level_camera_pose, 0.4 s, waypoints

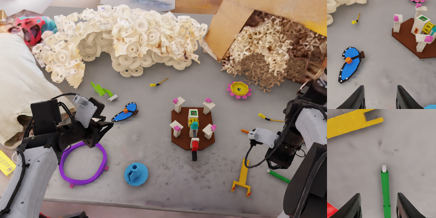R 358 667 314, 4 100 -4, 59 1 80, 37. L -181 567 400, 57 49 66, 76 -2 -65, 34. Camera 752, 0 78 62, 100 0 0
R589667328504600496559501580037 L455642350557549566576498435034

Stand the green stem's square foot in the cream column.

R592668328521597486554500584038 L458640347566542562568500427034
